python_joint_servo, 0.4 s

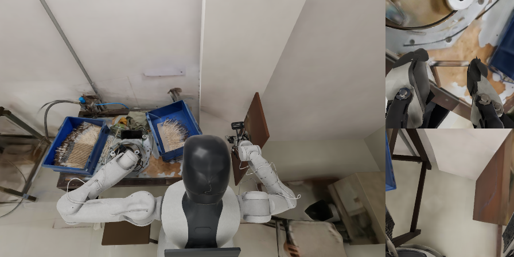R joints -66 -41 79 -134 -50 32 76, 459 -249 290, 79 10 -60, 12 -99 0, 120. L joints 1 1 12 -125 -59 52 1, 364 384 160, 43 5 -90, 66 -70 28, 37. Camera -163 40 1395, 52 -2 -85, -3 -100 1
right.servo_j([-1.154, -0.712, 1.375, -2.337, -0.879, 0.563, 1.331])
right.gripper.move(0.120)
left.servo_j([0.023, 0.024, 0.213, -2.190, -1.028, 0.905, 0.014])
left.gripper.move(0.037)

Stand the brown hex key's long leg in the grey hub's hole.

left.servo_j([0.062, 0.111, 0.212, -2.242, -0.577, 0.797, -0.179])
left.gripper.move(0.000)
